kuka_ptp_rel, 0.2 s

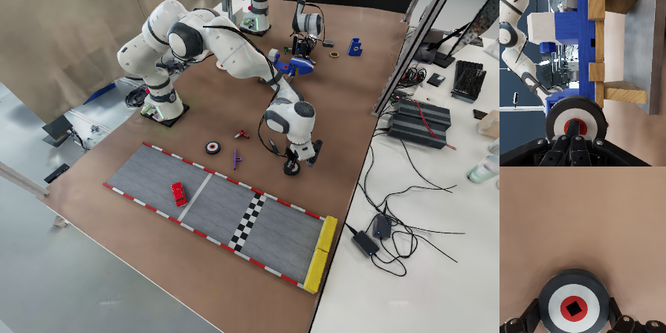R joints 2 52 -6 -82 6 134 -9, 722 -548 9, 1 0 -100, 7 -100 0, 76. L joints 9 48 -28 -121 -99 113 -100, 476 112 109, 7 -100 0, 1 0 -100, 0. Camera 846 -1128 869, -28 48 -83, 87 49 -2

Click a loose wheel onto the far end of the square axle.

R: PTP_REL {A1 0.08, A2 -0.49, A3 -0.10, A4 -0.29, A5 0.20, A6 -0.15, A7 -0.13}
R: GRIP(36.1)
L: PTP_REL {A1 -0.09, A2 0.18, A3 0.05, A4 0.20, A5 0.03, A6 0.09, A7 0.02}
